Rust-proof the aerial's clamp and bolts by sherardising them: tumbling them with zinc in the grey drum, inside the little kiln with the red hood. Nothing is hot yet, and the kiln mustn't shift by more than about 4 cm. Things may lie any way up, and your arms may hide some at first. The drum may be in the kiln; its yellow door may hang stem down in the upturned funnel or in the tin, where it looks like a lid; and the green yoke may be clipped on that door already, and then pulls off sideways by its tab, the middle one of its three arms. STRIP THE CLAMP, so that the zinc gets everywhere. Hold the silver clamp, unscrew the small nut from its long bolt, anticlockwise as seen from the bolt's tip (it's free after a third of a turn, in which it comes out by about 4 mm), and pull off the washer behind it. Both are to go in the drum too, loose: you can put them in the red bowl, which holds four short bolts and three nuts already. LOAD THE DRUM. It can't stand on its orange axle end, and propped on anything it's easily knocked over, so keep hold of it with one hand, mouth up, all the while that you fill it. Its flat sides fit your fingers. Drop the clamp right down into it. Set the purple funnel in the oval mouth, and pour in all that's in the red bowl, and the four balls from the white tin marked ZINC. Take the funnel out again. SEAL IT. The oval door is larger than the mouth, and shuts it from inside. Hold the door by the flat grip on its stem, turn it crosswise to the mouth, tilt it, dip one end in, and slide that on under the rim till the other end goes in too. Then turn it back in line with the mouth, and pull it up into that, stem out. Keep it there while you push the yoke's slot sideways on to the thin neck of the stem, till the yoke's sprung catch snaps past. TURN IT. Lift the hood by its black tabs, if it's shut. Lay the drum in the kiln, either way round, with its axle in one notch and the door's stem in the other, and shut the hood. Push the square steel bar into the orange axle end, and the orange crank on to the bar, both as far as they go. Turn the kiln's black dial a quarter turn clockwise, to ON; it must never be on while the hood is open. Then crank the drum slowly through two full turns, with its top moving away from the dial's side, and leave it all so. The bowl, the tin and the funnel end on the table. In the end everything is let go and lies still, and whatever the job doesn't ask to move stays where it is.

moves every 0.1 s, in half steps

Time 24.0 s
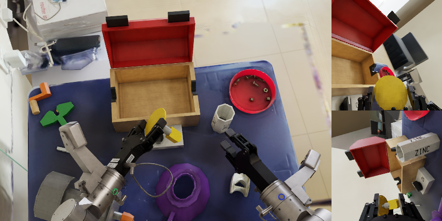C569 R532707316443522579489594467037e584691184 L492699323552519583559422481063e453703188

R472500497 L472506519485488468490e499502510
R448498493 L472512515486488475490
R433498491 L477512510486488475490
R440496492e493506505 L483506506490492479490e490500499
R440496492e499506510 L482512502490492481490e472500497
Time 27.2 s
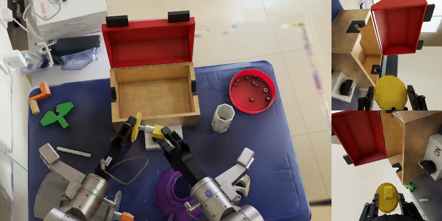C569 R497709318443522579489593466037e578699198 L480708323544518588508402516063e445702184

R491502513
R491502513
R491504511
R491502511
R491502513e502506520
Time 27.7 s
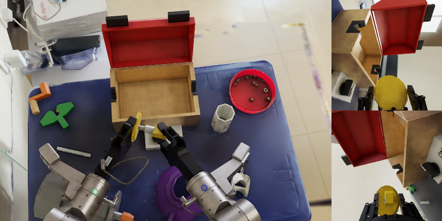C569 R494710321443522579489593466037e577701202 L480708323544518588508402516063e445702184

R493500509e508504519
R496500504500500500462
R500500500500500500462
R500500500500500500476
R500500500500500500487
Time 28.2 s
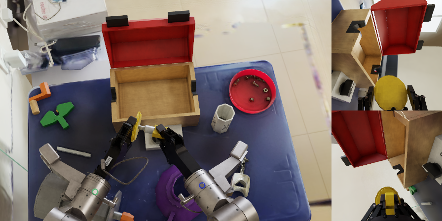C569 R494710322443522579489593466014e578701204 L480708323544518588508402516063e445702184

R500500500500500500487
R500500500500500500487
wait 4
L498500500498500500514
L498500502498498500508
L491498489500498500506
L488496477e472490477
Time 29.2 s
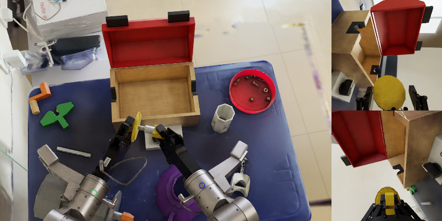C569 R494710322443522579489593466014e578701204 L479707322543517588507402516069e445702183

L485498468e467486471
L489500471
L490500475
L490500479
L492500483
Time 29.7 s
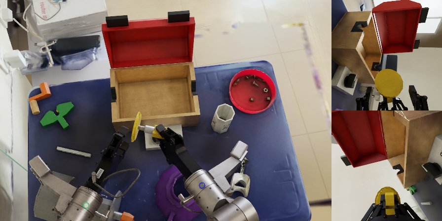C569 R494710322443522579489593466014e578701204 L476706316543517588507402516069e440699177

L493500485
L495500485
L493500485
L495500487
L497502494
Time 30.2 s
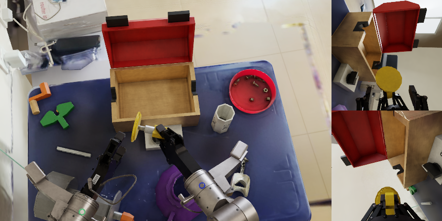C569 R494710322443522579489593466014e578701204 L475705313543518588507402516069e439697173

hold
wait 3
R511498495502498496490
R519496490505496490490
R538492482512490479490
R549488475517486472490
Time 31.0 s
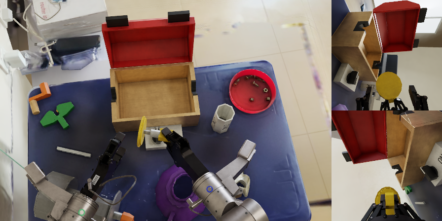C569 R499709319441523577501596471014e585699203 L475706313544518588507402516069e439697173

R557490475517486470490
R555490475517486470490
R556494479517486470490
R554496481517484470490
R556498487517484468490
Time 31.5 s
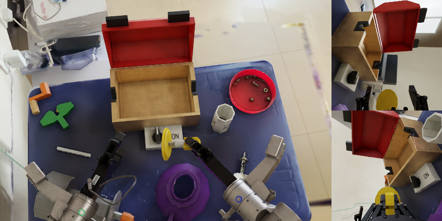C569 R513707314438529573530595488014e604690203 L475706312544518588507402516069e439697173

R555500489515484467490e556458500
R553502493515484467490e550458501
R553502497515486467490
R552504499513486467490
R552506501513484467490
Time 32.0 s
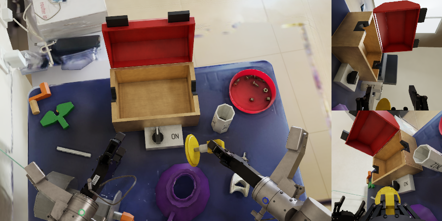C569 R526708313438538568557582506014e618679205 L475706312544518588507402516069e439697173

R552510505513484467490
R552512507511486467490
R551516511509486467490
R551518515510484465490
R552520519512486465490
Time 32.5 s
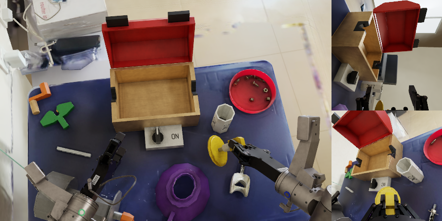C569 R539711315442550564577560523014e628667211 L475706312544518588507402516069e439697173

R550520523512486465490e520472522
R548526525508486465490
R549522531509488467490
R549524533509488467490
R547530533508488465490
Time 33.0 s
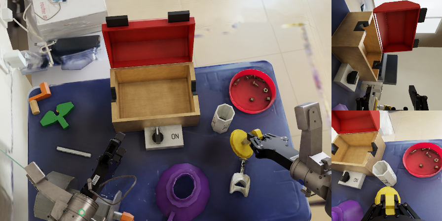C569 R551718322452562562588531537014e632661218 L475706312544518588507402516069e439697173

R546532539508488465490
R544530543507488467490
R527516529504494480490
R520514524504496484490
R522522524504494480490
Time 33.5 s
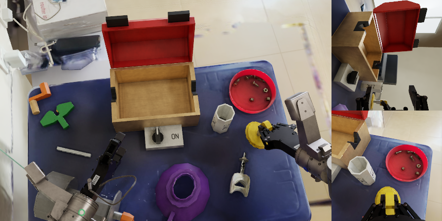C569 R560725329463569562589508545014e633659226 L475706312544518588507402516069e439697173

R522522524504496482490
R514514519503498488490
R507516511
R502516504
R500518502
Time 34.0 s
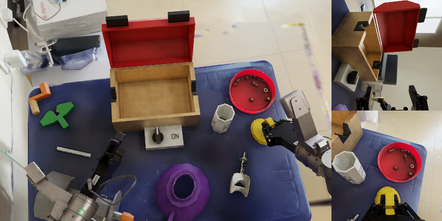C569 R563729333467571562589500546014e631662229 L475706312544518588507402516069e439697173

R500516502500498500490
R500516502
R500516502
R500514500
R500506500500500498525
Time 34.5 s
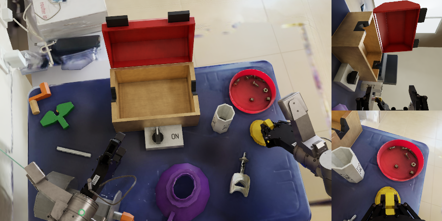C569 R563733333467571562588500547016e630663229 L475706312544518588507402516069e439697173

R500502500500500498525
R498500500500500500519
R496500500
R496500500
hold
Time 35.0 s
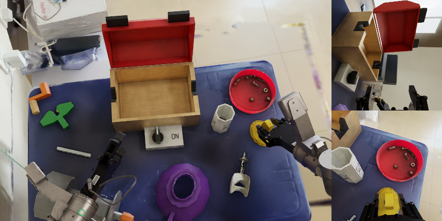C569 R563733333468571562588499547037e631663229 L475706312544518588507402516069e439697173

R498502498
R498502498
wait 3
R503492490 L511494493500506500500
R506484484 L523488486500512500500
R515470475 L541478476500520502500
R520460464 L553472469500528500500
R517472472 L538476478502522500500
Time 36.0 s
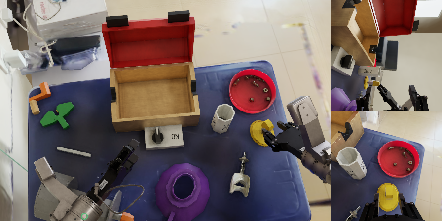C569 R566726328467571563588500547037e635653226 L483702307557518580510402516069e435696174

R496494455498490502500 L530492479502518502500
R480500438499484510500 L539502472502522500500
R477508425495482510500 L541504470502522500500
R477514423495482512500e495524425 L539514468500524500500
R473508431498480516500e493520431 L542520464500526500500
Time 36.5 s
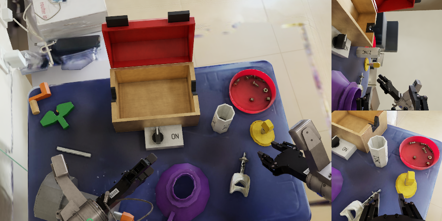C569 R559726313451567556579508560037e636647218 L493703299572518567513402512069e430696175

R476506441499484514500 L535522467500522502500
R473506443499480512500 L520512482500512500500
R466504438501472514500 L506502497
R482506460499482508500
R483508464501482508500
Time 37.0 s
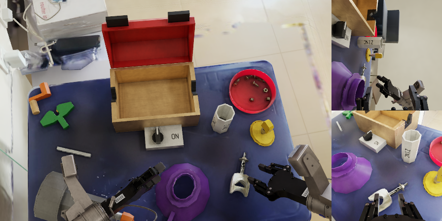C569 R552727300435562545566516573037e635647211 L497706296577518561514402512069e427695176

R469502453505470511500
R467510446501466508500 Le510502497
R469508453503466506500 Le510502497
R470508459506464505500e504496539
R470508461506464505500e503496549
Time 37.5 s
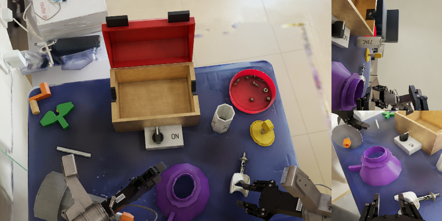C569 R542727286418553523537517592037e636646218 L497705296577518561514402511069e428696177

R469504469508466503500
R469506469510464501500
R471504471510464499500
R472500481512466497500
R467496489514468499500
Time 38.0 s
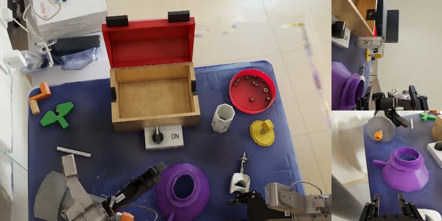C569 R534729276415553499504509599037e635650226 L497705296577518561514402511069e429696176

R467498489514468497500
R467498491515468495500
R467496491515468495500
R467498493515468493500
R467498493515470491500
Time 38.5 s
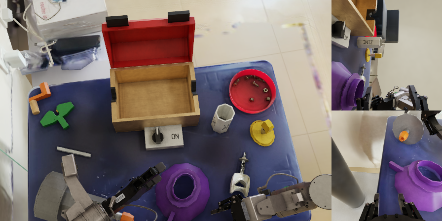C569 R527730271422560480474499597037e630664228 L497705296577518561514402511069e429696176

R464496494517470490500
R465496492517470490500
R464494494517470490500
R466496495517470488500
R464496496517472486500e474518558
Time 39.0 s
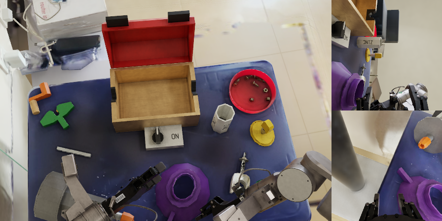C569 R520731268436571470450491586037e623674235 L497705296577518561514402511069e429696176

R464496496520474484500e474508564
R470498499522472482500
R468496499520474484500
R466496501520476484500
R466496501520476482500e456496576
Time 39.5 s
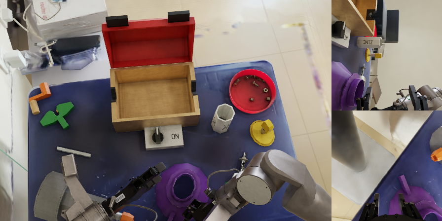C569 R512732267459587472428488569037e613678252 L497705296577518561514402511069e429696176

R466496501520478480500e455480590
R471498509524478478500
R469498507524478478500
R471498509524480476500e431440604
R485498511516488485500e457446572
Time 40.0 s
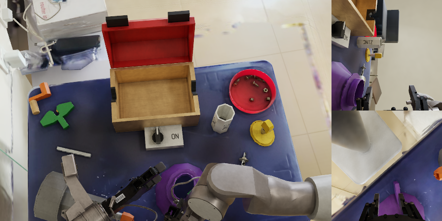C569 R505733267480597483416492554037e599670274 L497705296577518561514402511069e429696176

R487498513515488489500
R487502513516490485500
R481500504514490485500e439456552
R491500507509494491500e462456538
R491500511509492493500
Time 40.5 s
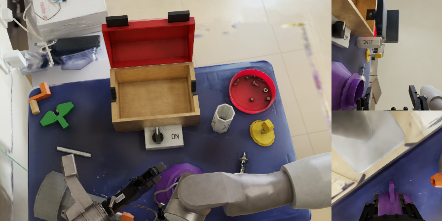C569 R502733269491599492411496546037e587661285 L497705296577518561514402511069e429696176

R491500511511492489500
R485500507513492487500e441460532
R485500507513492487500e437452532
R493498509509494493500
R497498506
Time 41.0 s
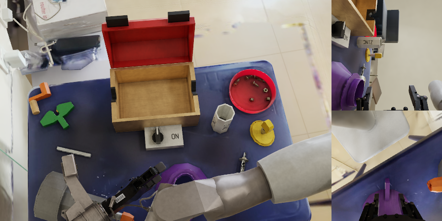C569 R499733270500600500409500541037e577654290 L497705296577518561514402511069e429696176

Re496490504
Re496490504
R500500504
hold
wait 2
R502510504
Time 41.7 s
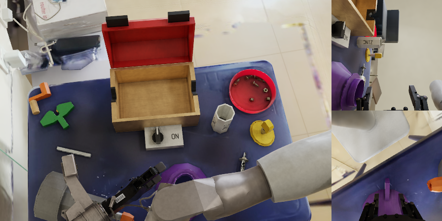C569 R499733270500600500409500541037e576652291 L497705296577518561514402511069e429696176

R504518504
R504530500e491488505
R504534500e487482507
R506530505
R504516502
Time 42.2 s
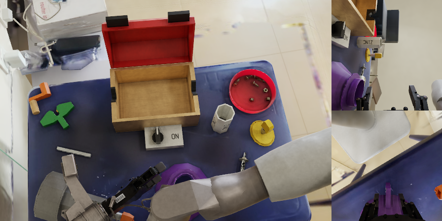C569 R500740270500600500409500541037e575651291 L497705296577518561514402511069e429696176

R502514500e487482507
R500516500e483478508
R501516506
R500514502
R500514500
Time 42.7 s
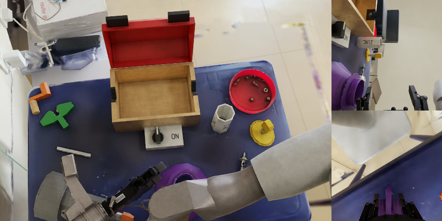C569 R500744270500600500409500541037e573649292 L497705296577518561514402511069e429696176

R500516498e488492503
R500512500e487486505
R502504504502500498463
R502500502500500500463
R500500500500500500477
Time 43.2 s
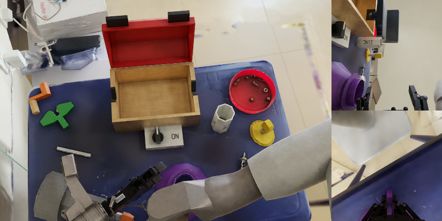C569 R500746270500600501409500541010e571647293 L497705296577518561514402511069e429696176

R500500500500500500491
R500500500500500500491
R500500500500500500491
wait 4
R500488500
R500476500
R507456507501494508491
R515442514503490514491
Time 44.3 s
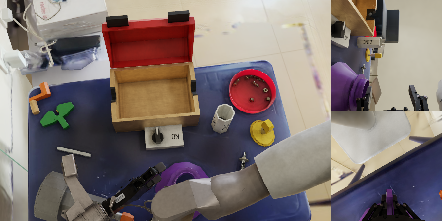C569 R501740270497600500408497538010e576644292 L497705296577518561514402511069e429696176

R528452523506484523491e585452490
R533468527507478529491e607458476
R548478527505480527491
R546478525505480529491
R546478527505480529491
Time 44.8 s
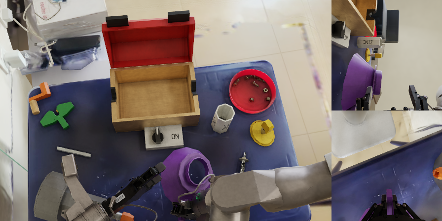C569 R509732276470596502406471517010e601636284 L497705296577518561514402511069e429696176

R546478527503480528491
R542482526505480529491
R540484526507482527491
R536488522505482527491
R532492523507480527491
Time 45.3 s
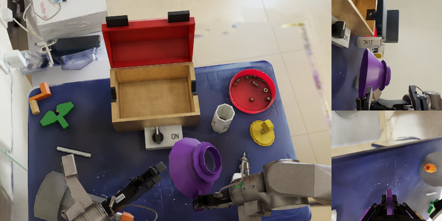C569 R517727280446584497416446494010e622633268 L497705296577518561514402511069e429696176

R530498523508480525491
R526500521508480525491e528518459
R520502518508478525491e519520472
R517504516508478525491
R513510513508478525491
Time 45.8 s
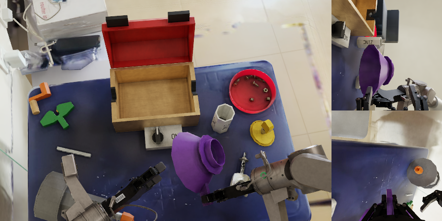C569 R521727284428569488436428472010e626636261 L497705296577518561514402511069e429696176

R511512511508478523491
R507516509510476523491
R503516508512474523491
R503518506510474523491
R504518504508476523491
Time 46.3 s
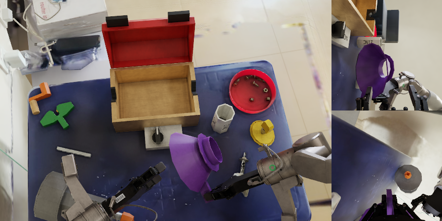C569 R522729285418552475464420452010e622640266 L497705296577518561514402511069e429696176

R504516504505486513491
R502514502505486513491
R500510502510478521491
R502514504507486513491
R502508502
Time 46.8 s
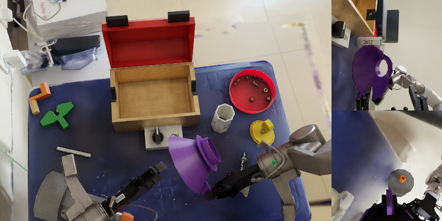C569 R523732286416544467480420444010e617644271 L497705296577518561514402511069e429696177

hold
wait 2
L507504507
L515506514
L522506520
L524506524
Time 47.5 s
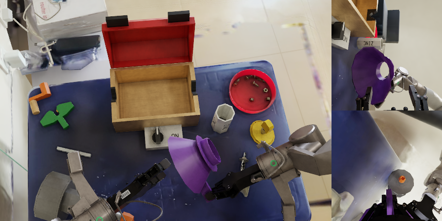C569 R523732286416543467481420444010e617645272 L500707298577518561514402512069e431698179

L524504522500502500500
L515502516
L513500513
L513502511
L513500509
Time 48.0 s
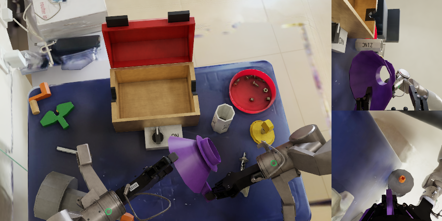C569 R523732286416543467481420444010e617644271 L504708302578518560514402512069e433700184

L511500509
L511502511
L513502511
L509500507
L504498502500500500460
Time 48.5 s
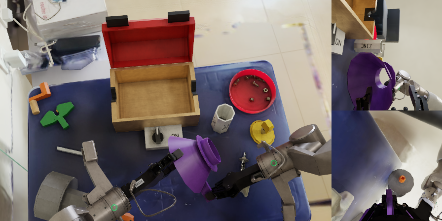C569 R523732286416543467481420444010e617644271 L506709304578518560514402512063e434701186

L500500502500500500460
L500498502500500500460
L502498502500500500462
L502498502500500500474
L500498500500500500492
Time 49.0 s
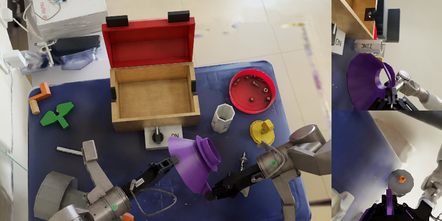C569 R523732286416543467481420444010e617645271 L506709304578519560514402512003e435701186

hold
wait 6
R500500500500498500527
R500500500500498500527
R512494505500498500520
R523490508
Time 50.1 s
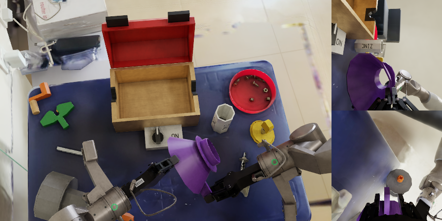C569 R524730286416542466482419444035e617644271 L506709304578519560515402512003e434701186

R531490513
R531492511
R527494509
R521496506
R518496506
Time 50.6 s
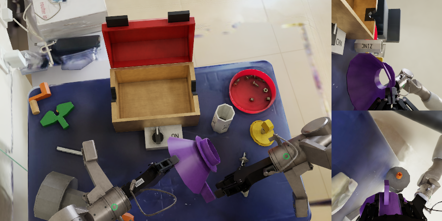C569 R529728289416542466482419444035e619642269 L506709304578519560515402512003e434701186

R518498506
R518498506
R518498504
R516498504e509502489
R510502501
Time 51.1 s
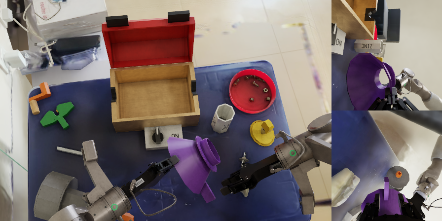C569 R532726290416543466482419444035e620642268 L506709304578519560515402512003e434701186

R504502500
R504504498
R504504498
R504504498
R504504500
R504504500
hold
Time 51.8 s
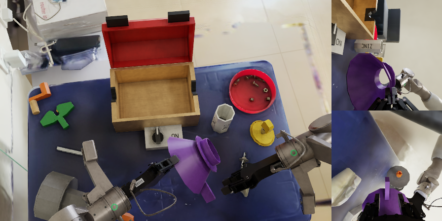C569 R533727290416543466482419444035e621642267 L506709304578519560515402512003e434701186

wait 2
R498488504498506500500
R495476508494512501500
R490452517489520505500
R489436525487526507500
R494454518493516505500
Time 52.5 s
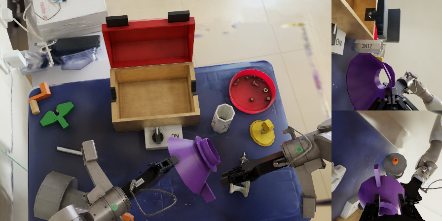C569 R531718293411539475476415453035e625640263 L506709304578519560515402512003e434701186

R494454518491518505500
R488442523487526507500
R492454517493518507500
R496452518489518507500
R496442524483526506500
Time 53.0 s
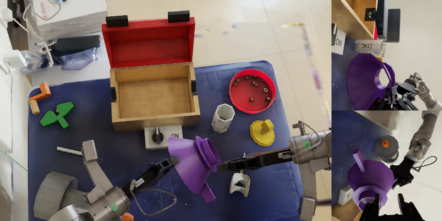C569 R530705299406531490473409469035e629637255 L506709304578519560515402512003e434701186

R497436528483530506500
R502440524481528506500
R506444523479528508500
R510448525479528508500
R512454521479526506500 L504498498506504503498
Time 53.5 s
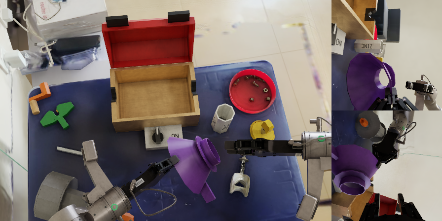C569 R531691306404526510474404495035e634635244 L506708304578519560515402511003e434701187

R512454521479526506500 L508496497510506505498
R514456517477526508500 L517494492517514510498
R517460516477524508500 L523490488525520513498
R519466514477522508500 L523490488529520515498
R519468514475522508500 L523490488529520515498
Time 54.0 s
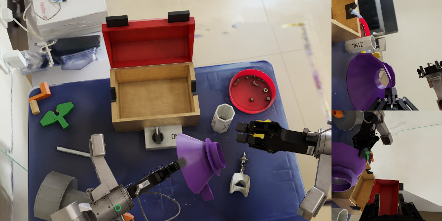C569 R535682311407524527482404523035e637635233 L511706302584515552525404488003e429701191

R521470510475522508500 L523492488527522515498
R521472508475522508500 L523492488527520515498
R523476506473522509500 L523494488528520517498
R522478504475520510500 L523494486529520515498
R522482502473518509500 L523496490527520515498
